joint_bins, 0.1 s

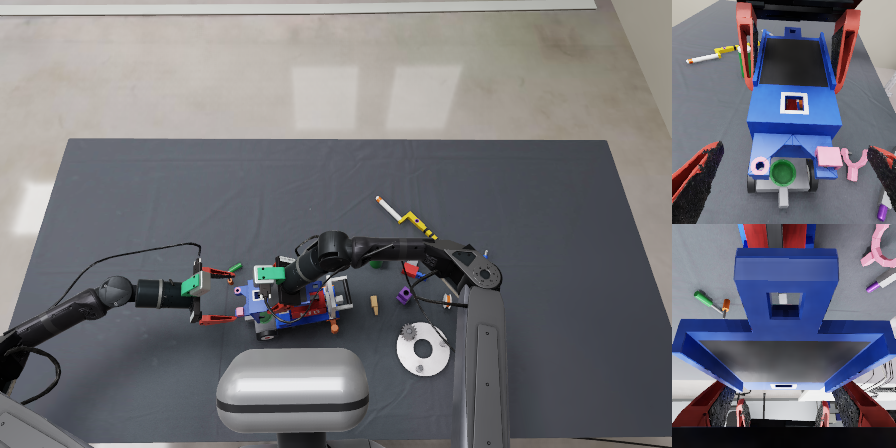R joints 35 164 -76 1 -52 -9, 391 90 204, -9 64 -77, -99 -11 3, 80. L joints -24 117 -64 -47 33 68, 382 184 212, 7 -90 -42, -99 -11 7, 96. Camera 65 -30 1208, 45 -3 -89, -3 -100 2

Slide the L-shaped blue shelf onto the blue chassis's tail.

128 128 128 128 128 128 101 128 128 128 128 128 127 252
